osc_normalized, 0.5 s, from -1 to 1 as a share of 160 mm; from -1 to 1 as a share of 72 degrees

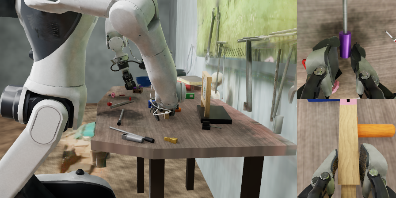R 404 -22 23, 10 86 -50, 99 -12 0, 28. L 265 306 60, 31 -14 -94, -4 -99 14, 14. Camera 214 -1083 336, 10 97 -24, 99 -11 0

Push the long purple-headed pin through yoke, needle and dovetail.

[0.000, 0.000, 0.000, 0.000, 0.000, 0.000, 1.00, -0.197, -0.307, 0.001, -0.002, 0.003, 0.011, 1.00]
